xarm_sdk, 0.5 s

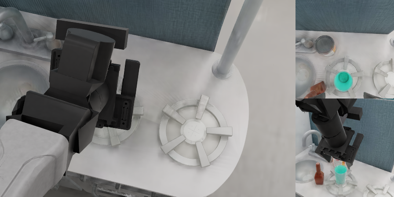R 285 -7 129, 53 5 -84, 10 -100 1, 74. Camera 106 -139 820, 29 8 -95, 27 -96 0
arm.set_servo_cartesian([284.9, -7.2, 129.3, 179.5, -32.4, 5.9])
arm.set_gripper_position(850)

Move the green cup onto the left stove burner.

arm.set_servo_cartesian([264.0, -7.4, 143.9, 180.0, -29.6, 6.5])
arm.set_gripper_position(846)
